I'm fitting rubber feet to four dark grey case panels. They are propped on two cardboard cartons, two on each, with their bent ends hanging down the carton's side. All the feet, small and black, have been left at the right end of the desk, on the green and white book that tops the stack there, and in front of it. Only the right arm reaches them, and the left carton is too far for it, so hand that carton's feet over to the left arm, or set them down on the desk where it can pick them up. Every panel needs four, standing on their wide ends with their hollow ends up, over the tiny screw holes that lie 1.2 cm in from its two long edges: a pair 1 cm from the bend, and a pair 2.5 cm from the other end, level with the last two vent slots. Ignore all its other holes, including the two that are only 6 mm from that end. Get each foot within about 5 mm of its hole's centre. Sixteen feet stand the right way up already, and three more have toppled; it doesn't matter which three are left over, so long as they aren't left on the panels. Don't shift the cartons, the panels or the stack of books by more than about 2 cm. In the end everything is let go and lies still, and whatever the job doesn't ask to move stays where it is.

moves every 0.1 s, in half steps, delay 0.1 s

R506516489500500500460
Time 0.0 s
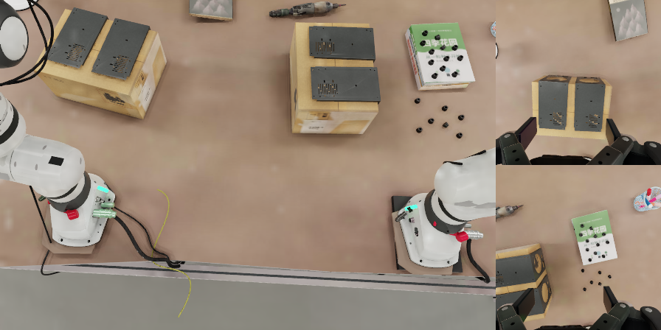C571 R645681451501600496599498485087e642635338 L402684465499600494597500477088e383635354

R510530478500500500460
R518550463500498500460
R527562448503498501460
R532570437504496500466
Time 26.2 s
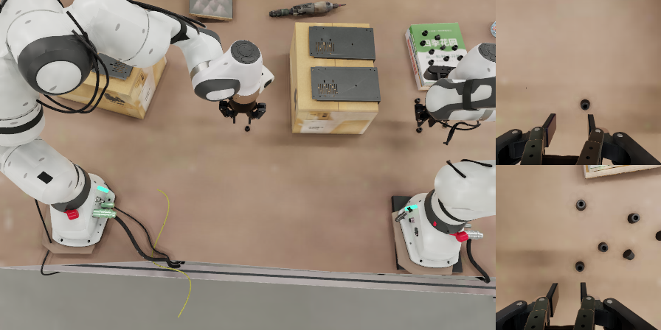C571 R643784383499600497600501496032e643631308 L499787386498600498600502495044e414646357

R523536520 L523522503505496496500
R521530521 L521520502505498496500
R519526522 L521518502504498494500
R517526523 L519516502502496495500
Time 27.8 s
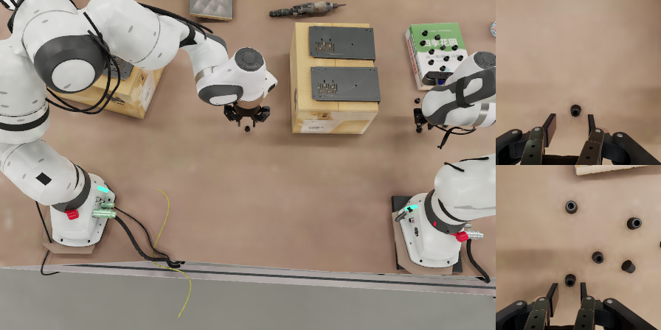C571 R646793385500600498600500497032e643632324 L502792386500600499600500497044e418649360

hold
hold
R497498499
R497498499
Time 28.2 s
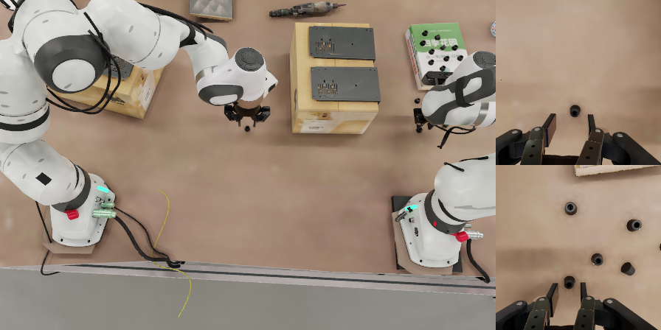C571 R646793385500600498600500498032e643632325 L503792386500600499600500497044e418649360

R497498499
R497498499
R497498499
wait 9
R499508498 L500514500
R499516498 L500524500
R499522498 L502530499
R498526496 L504534500
R500530496 L509534500
R500530496 L511532499
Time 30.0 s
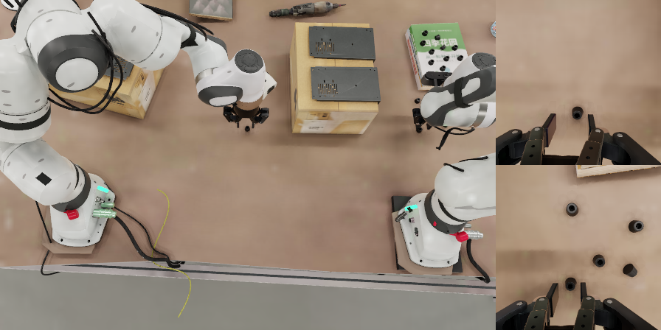C571 R646794386500600500600500497032e643632326 L502795386499600499600501497044e419650361

R501528497 L513526500
R503528497 L513524500
R504526498 L513524500
R504524500 L512522501
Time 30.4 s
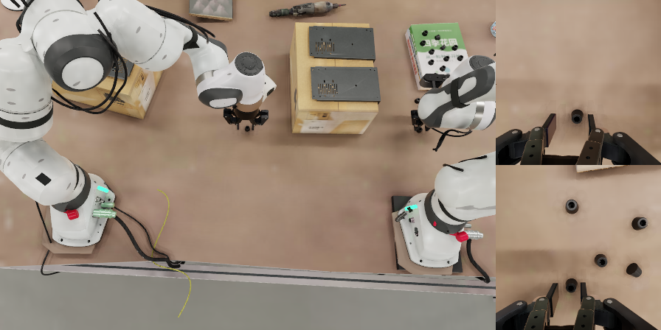C571 R645797385500600499600500496032e643633330 L502798386499600498600501497044e420652363

R504522500 L512520501
R505518502 L512514501
R503516503 L512510501
R503514503 L512508501
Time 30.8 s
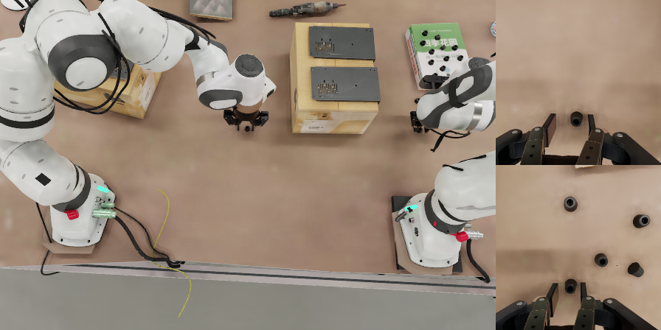C571 R646798385500600499600500495032e642634332 L502800386499600498600501497044e421653363

R503512503 L512508501
R503512503 L510508502
R502512504 L509506500
R502510504 L506506499
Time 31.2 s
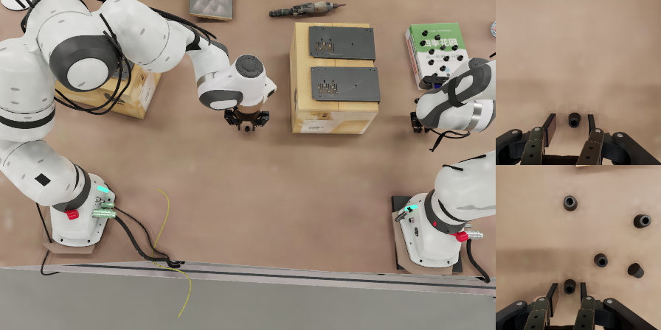C571 R646799385500600499600500496032e642634333 L502800386499600499600501497044e421653363

R500506504 L503502501
hold
hold
hold
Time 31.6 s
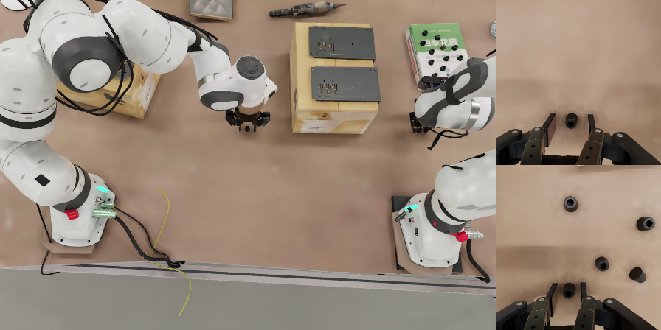C571 R646800385500600498600500498032e642635335 L503801386499600499600501497044e422654363

R501496497
R501496497
R501496497
R501496497
R501496497
R501496497
R501496497
R501496497
R501496497
R499496498
R498498496
R498498496
hold
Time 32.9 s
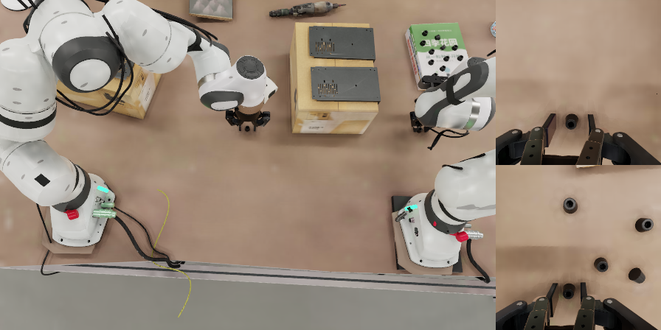C571 R646800385500600499600500497032e642634335 L503801386499600499600500497044e422654363

hold
hold
hold
hold
R500502500498500501468 L499498498500500500460
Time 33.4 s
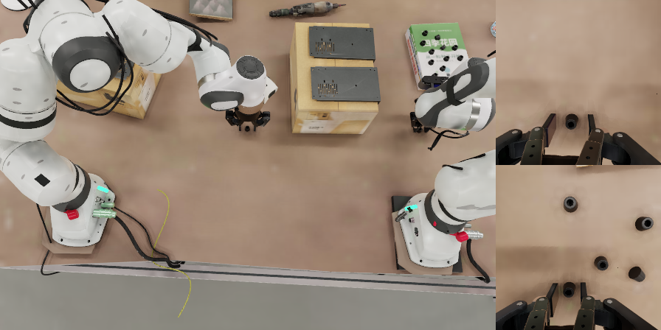C571 R646799385500600499600500497032e642634334 L503801386499600499600500497044e422654363

R500502500498500501468 L499498498500500500460
R500502500498500501470 L499498498500500500460
R500502500498500501479 L499498498500500500469
R500502500498500501484 L499498498500500500480
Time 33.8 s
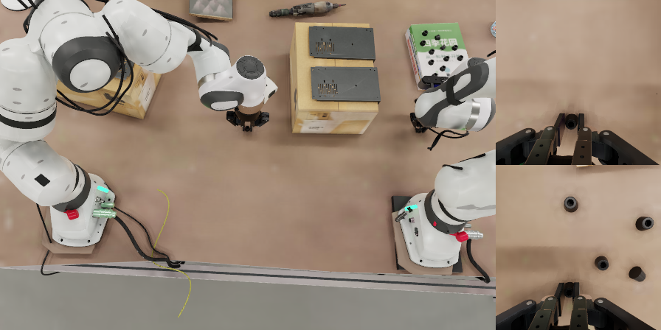C571 R646799385500600499600500497015e642634334 L503801386499600499600500497019e422654363

R500502500498500501485 L499498498500500500484
R500502500498500501485 L499498498500500500485
R501500502 L499500498500500500485
hold
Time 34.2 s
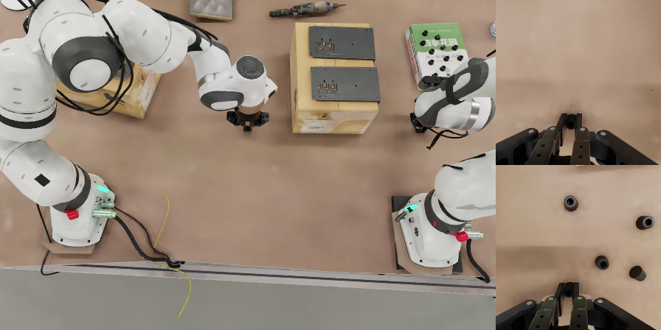C571 R646799385500600498600500497015e642634334 L503801386500600499600500497016e422654363

hold
hold
hold
R499482503 L496486500
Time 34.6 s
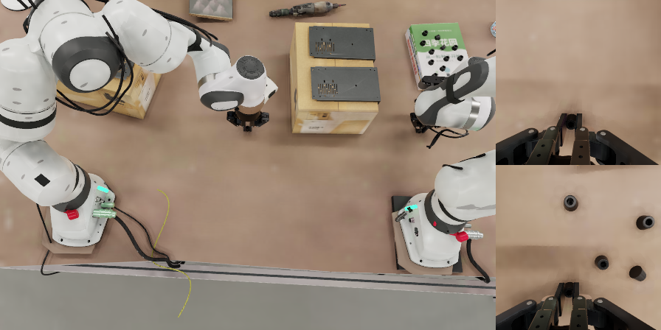C571 R646799385500600498600500497015e642634334 L503801386500600499600500497016e422654363

R499462503 L492470502
R493434503 L482452504
R486410504 L470440507
R471382504504504498490 L447428514
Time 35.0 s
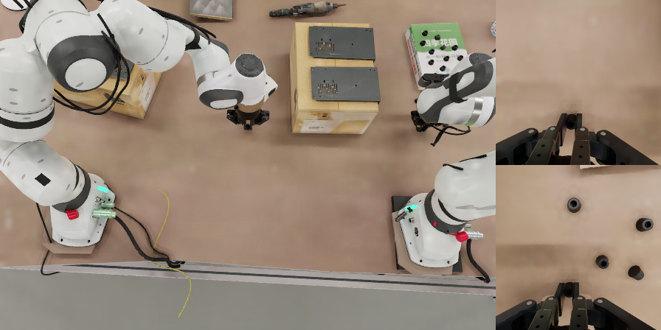C571 R645796385499600496600501499015e642633328 L503798387501600500600499498016e420652362

R457364502505504497490 L430420515
R448368502507504497490 L423424514
R444380502507504497490 L422432512
R445396499507504497490 L426442508
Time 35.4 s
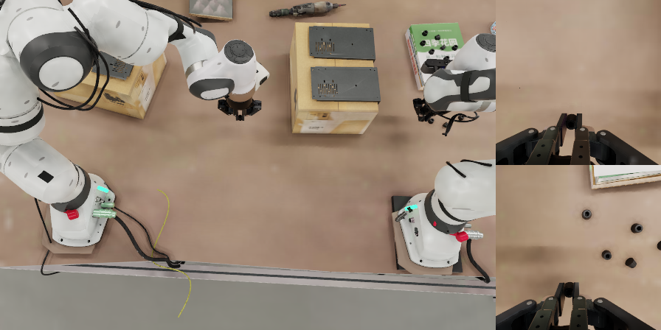C571 R640779387499600496600501499015e643632307 L496788391501600501600499498016e412645358

R437410498505504497490 L430448506
R432418501504504498490 L432452505
R428424502504506498490 L433454507
R423428505502506499490 L433454507
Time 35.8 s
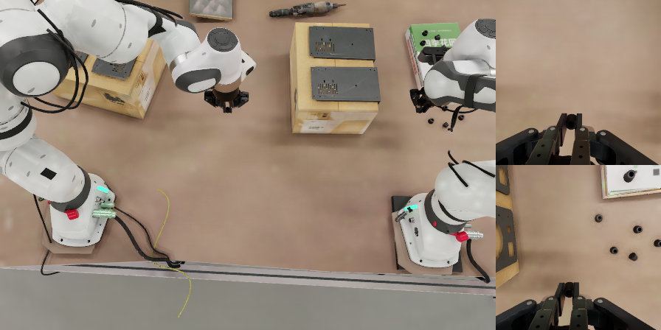C571 R632766387500600497600500500015e643634290 L486781393500600501600500498016e405639352

R421430506502506499490 L434454509
R419434506502506499490 L435454508
R417440505502506499490 L435454508
R412444505502506499490 L434454506
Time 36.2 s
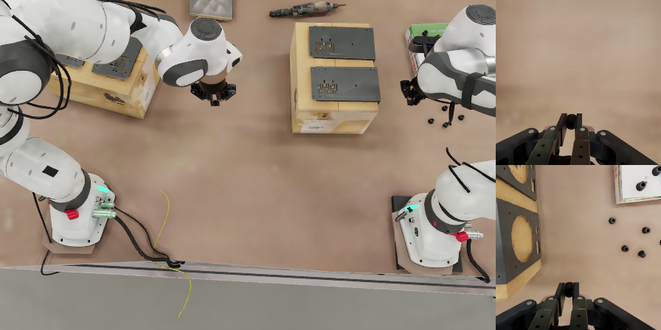C571 R621755388500600498600500500015e644636284 L477775397499600501600501498016e399636346

R411448503502506499490 L436454505
R407454503502506499490 L437454507
R405460504500506500490 L435454508
R405464504499506498490 L436456510
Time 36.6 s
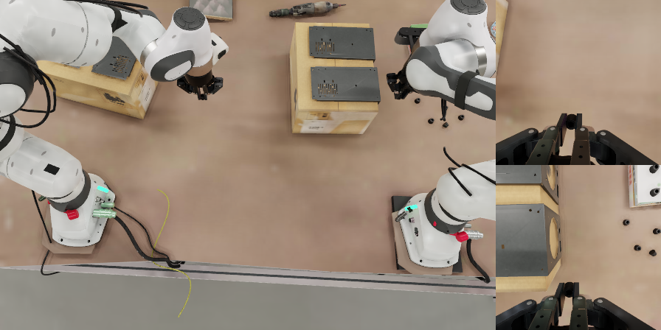C571 R608747388500600499600500500015e645636283 L468770399499600501600501498016e394633339

R401472504499506498490 L436456510
R397480506497506499490 L436456510
R395488507497506499490 L438456509
R392496506497508499490 L438456509496502495490
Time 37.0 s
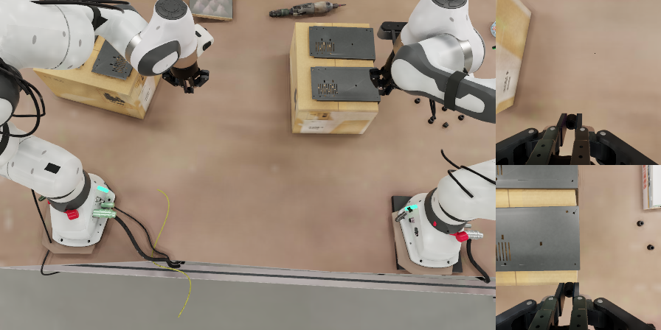C571 R595742388500600500600500500015e644636285 L458765402498600501600502498016e390631332

R392500506497508499490 L440456508496504495490
R391504506497508499490 L442456507496504495490
R389508507497506499490 L441456505496502495490
R387512508497506499490 L441458505496502495490
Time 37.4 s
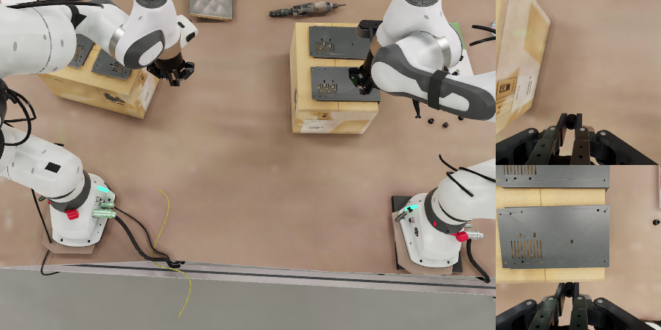C571 R581740387500600500600500500015e641634291 L448760405498600501600502498016e386630325

R387516508498506501490 L443458504496502495490
R385520509498508501490 L443460506496502495490
R383522510499508503490 L443460506496502495490
R384524512501508502490 L443460506496504495490
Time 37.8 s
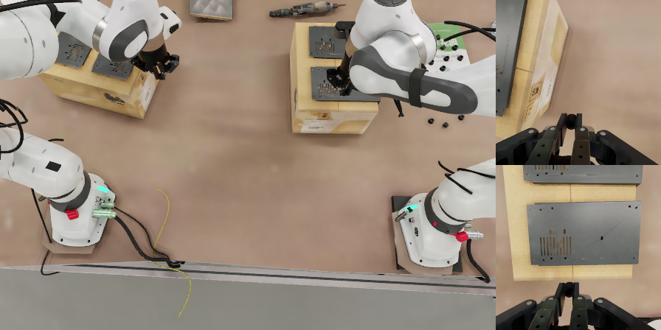C571 R567741386501600499600499500015e637632299 L438755407498600501600502498016e382630319

R384526512501506502490 L443462506496504495490
R385528513 L442462507497504495490
R386528515 L442464509497504495490
R386532515502506499490 L440464508497504495490
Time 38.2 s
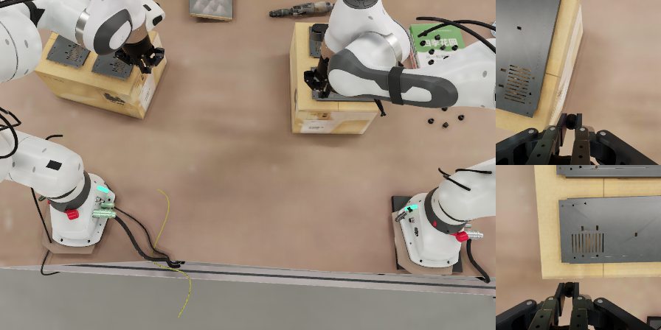C571 R553743385500600498600500500015e632632308 L428750409498600501600502499016e379631314

R383536514502506499490 L438466509496504495490
R384538512503506501490 L439466511497504497490
R383546510503506501490 L437468511497504497490
R383552510503506501490 L436470514497506497490
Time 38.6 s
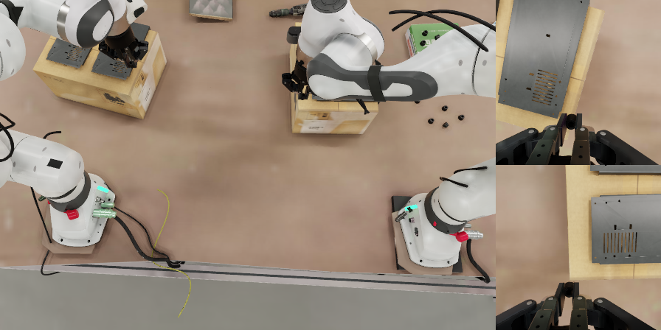C571 R539745385501600498600499500015e627633318 L419746412499600501600501499016e377632309

R385554509501506502490 L435472512497506497490
R390564509501506502490 L433476513497506499490
R391572508501506502490 L434478515
R396578508502506504490 L434478515
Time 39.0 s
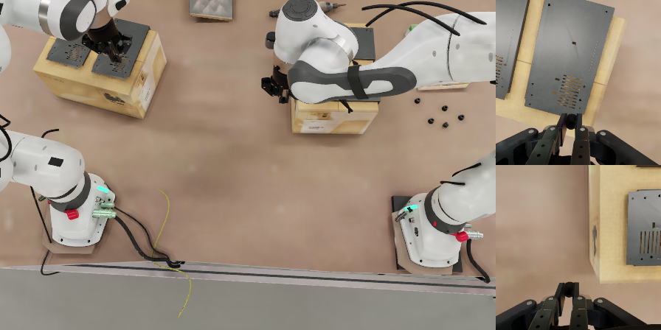C571 R526751385502600499600498500015e621636330 L408743414499600500600501499016e376632307

R403588505502506504490 L434482515498506496490
R409596504502506504490 L432484516498504496490
R416598504503506501490 L432486516497504497490
R425604504503506501490 L432490516497506497490
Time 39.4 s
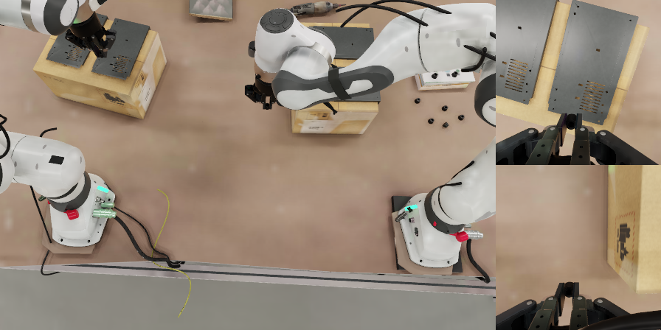C571 R516761385501600498600499500015e613642341 L398742417499600501600501499016e375632306

R430608506503506503490 L433494518497506497490
R439612506503506503490 L434500519497506497490
R447616505503504503490 L435504521497506499490
R455614503503504503490 L440514523
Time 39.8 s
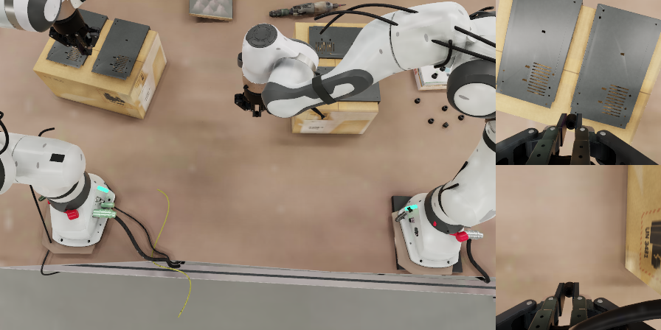C571 R509773385501600498600499499015e606649348 L387742418499600501600501499016e375632306

R460606503503504503490 L449522523
R465590501503506503490 L461526525
R470578501505506502490 L470530525
R474566501505504502490 L478530523
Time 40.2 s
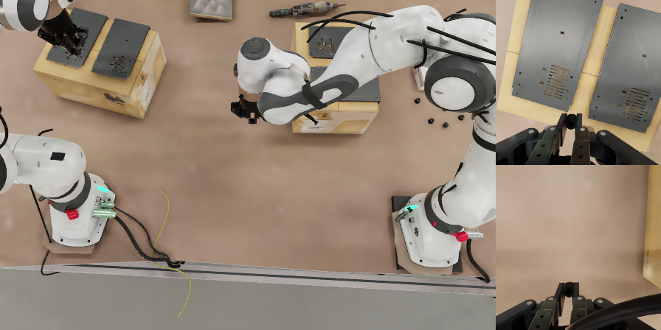C571 R506786385501600497600499499015e601655354 L379744419499600500600501499016e374632308

R476558500505504502490 L483528521
R478552499505504502490 L486524517
R479546498505504502490 L490520516
R481544498506504504490 L491520515
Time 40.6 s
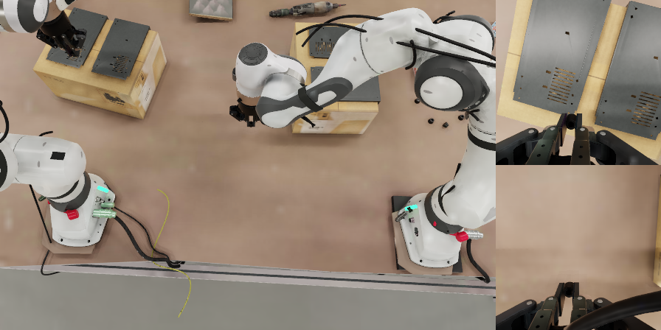C571 R505791386501600497600498499015e599658356 L377747420499600500600501499016e374631311

R481544498506504504490 L494518516
R484542499507504501490 L493518514
R485540496507504501490 L495516513
R483538497505504502490 L495516513
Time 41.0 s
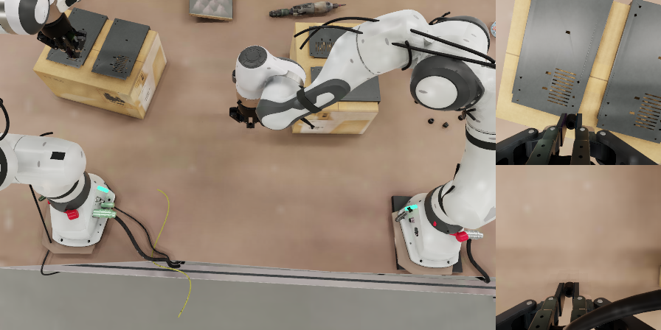C571 R505794386501600497600499499015e598660356 L376749421499600500600501499016e375631312

R483534497505504502490 L495512513
R483530497505504502490 L495510513
R484526499505504502490 L496508515
R483524497505504502490 L496506515
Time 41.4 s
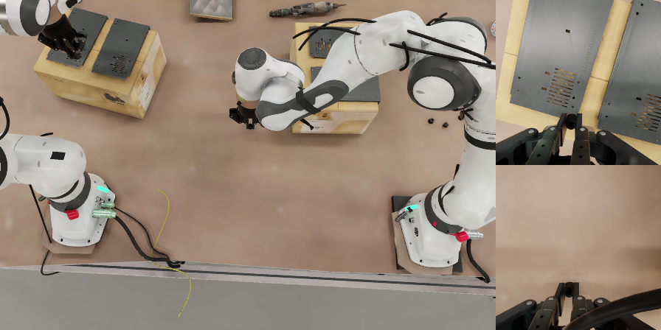C571 R505796386501600497600498499015e597661357 L376750421499600500600501499016e375631313

R485524496505504502490 L495506513
R485524496505504502490 L495504513
R487522495505502502490 L497504512
R492516497 L501502511
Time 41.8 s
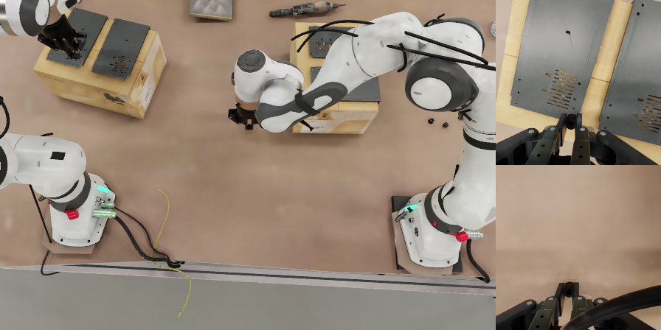C571 R504797386501600499600499498015e596662357 L376751421499600500600501497016e374631313

R496508500 L502500510
L503496507
R502496504 L504496505
R501496502 L505496502
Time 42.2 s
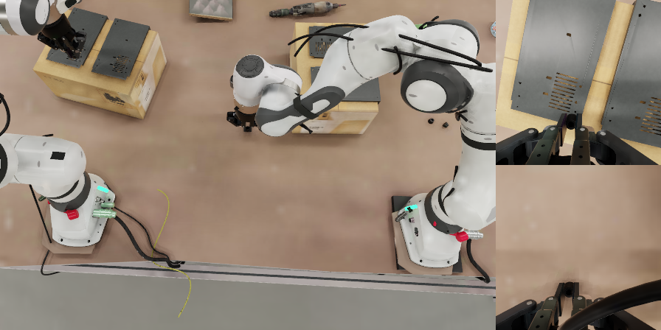C571 R503799385500600500600500497015e594663357 L375751422499600500600501497016e374631315

R502496499 L504498500
R504498498 L504498498
R504498498 L503500497
R504498498 L503500497
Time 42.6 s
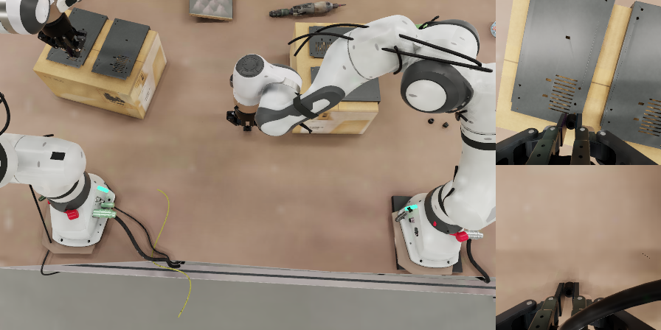C571 R503799386500600500600500497015e594663357 L376751423499600500600501496016e374631315

R504498498 L502500495
R504498498 L500500496
R504498498 L500500496
R504498498 L500500496
R504498498
R504498498
R504498498
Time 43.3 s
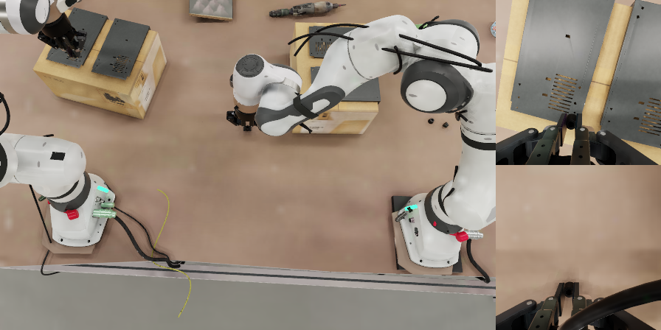C571 R503799386500600500600500497015e594663357 L376751422500600499600500496016e374631315

R504498498
R504498498
R504498498 L502508499
R504498498 L502516499
R504498498 L502522499
R502496499 L502526499
L503528501
L502528504
L502528504
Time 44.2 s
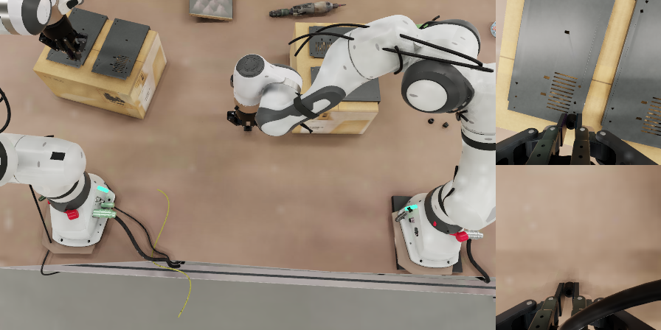C571 R503799386500600500600500497015e595663357 L375753422499600498600501496016e374630317

L502526504
L502524504
L502520504
L503516503
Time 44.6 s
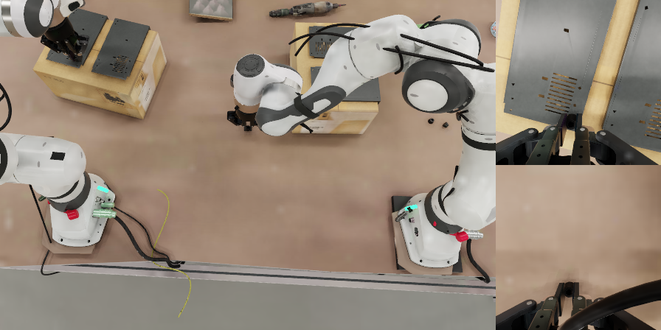C571 R503798385500600500600500497015e595662356 L375756422499600498600501496016e375630319

L503512503
L503510503
L503510503
L503510503
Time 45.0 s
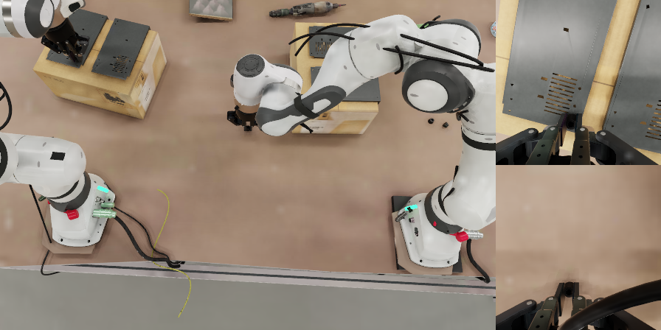C571 R503798385500600500600500497015e595662356 L375756422499600498600501496016e375630319

L503508501
L503506501
hold
hold
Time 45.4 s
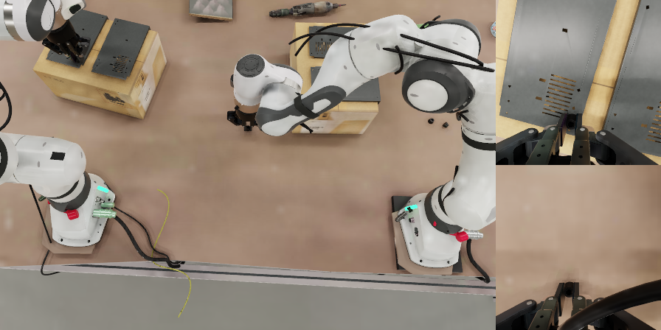C571 R503798385500600500600500497015e595662356 L376757422500600499600500496016e375630319

hold
hold
R500502500500500500529 L500498500500500500529
R500502500500500500529 L500498500500500500529
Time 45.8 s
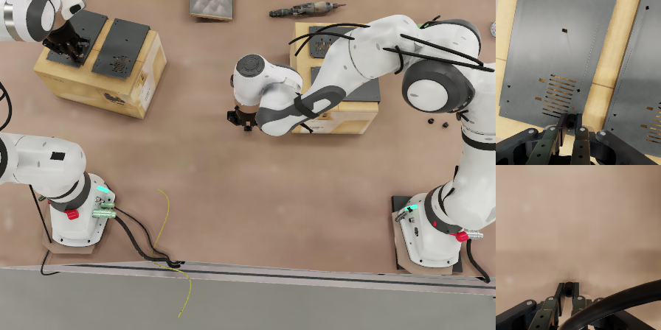C571 R503798385500600500600500497015e595662356 L376757422500600500600500497016e375630319

R500502500500500500528 L500498500500500500529
R500502500500500500520 L500498500500500500519
R500502500500500500512 L500498500500500500509
hold
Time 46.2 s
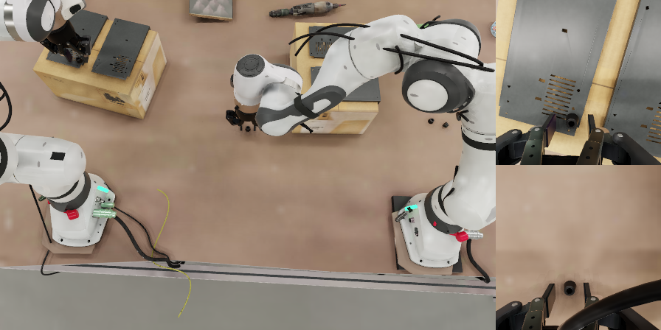C571 R503798385500600500600500497042e595662356 L376757422500600500600500497045e375630319

hold
hold
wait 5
R500480500500500500489 L502484499
R501462502500500500489 L506470499
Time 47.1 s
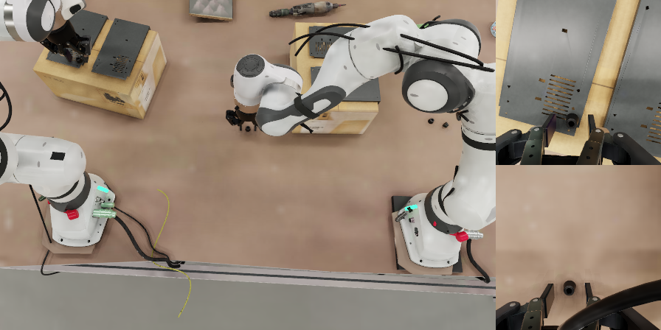C571 R503799385500600500600500497042e595662356 L376757422500600500600500497045e375630319

R503432503500500500491 L518454496
R508408503 L529442491
R518392501 L545442484
R526386499 L556446479
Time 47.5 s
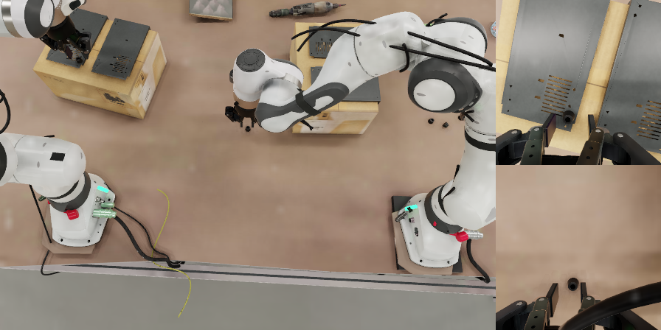C571 R502792387499600501600501498032e597659355 L378753423500600500600500496045e374631316

R534390497 L560454477
R545394497 L562462476
R551398496 L564470477
R554404497 L564474477
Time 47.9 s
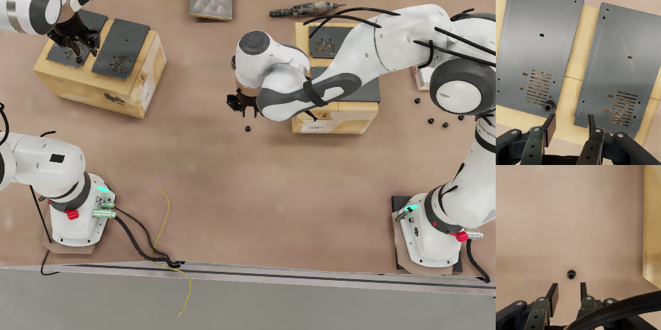C571 R505776388499600501600501498032e603652350 L387747420501600501600499496045e374631311

R562408500 L564480477
R569410501 L566484476
R572414502 L564486477
R580420503 L564488477
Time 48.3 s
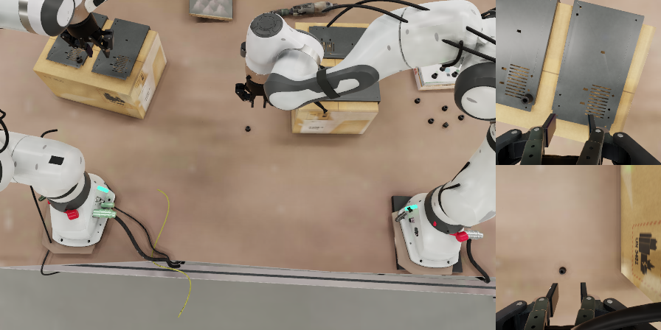C571 R512764390500600501600500497032e610645344 L398745418501600501600499496045e374632308

R585426503 L566490476
R587432502 L564492477
R593438501 L565496479
R595442500 L565498479
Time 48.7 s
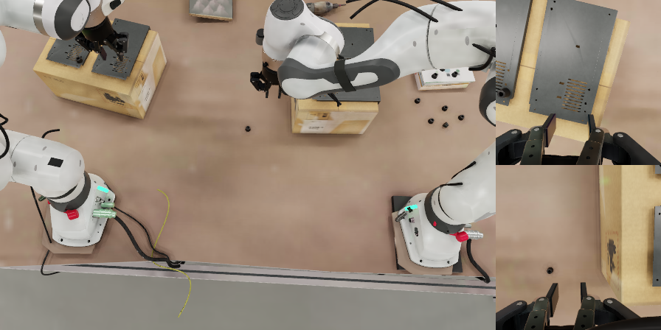C571 R522754392500600500600500497032e617639337 L408744415501600501600499496045e375632308

R598446501 L565500479
R599452500 L566504481
R602456501 L569508482
R602460501 L568512484
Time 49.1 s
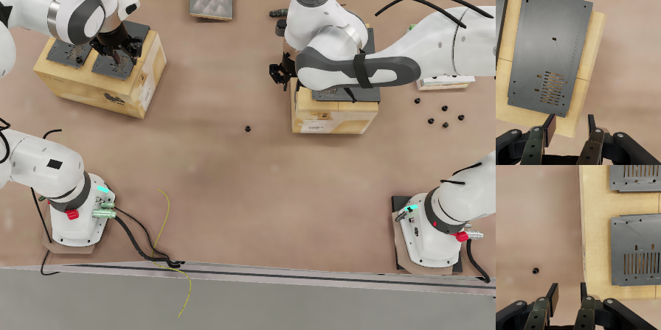C571 R535748394500600500600500498032e624635328 L418744411501600501600499496045e375632307

R604464501 L569516488
R606468500 L570520490
R602470497 L571522491
R602474497 L572526493
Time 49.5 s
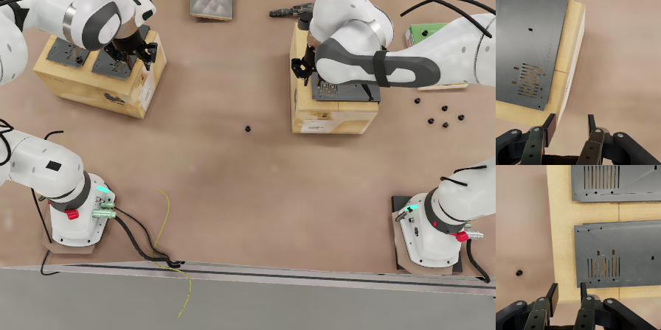C571 R550745396501600500600499498032e629632319 L427745408500600500600500496045e376632309

R603478494 L574528492
R600480493 L572528493
R600484493 L574530492
R600488492 L574532492
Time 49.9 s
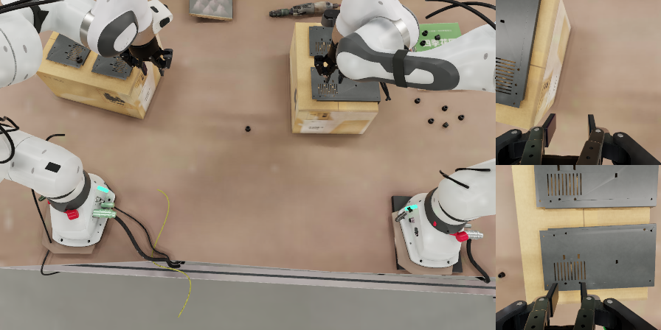C571 R565743398501600500600499497032e633632310 L437748405500600500600500496045e379631313

R597490491 L573532491
R597494491 L573534491
R597496491 L575536490
R594498490 L573536491
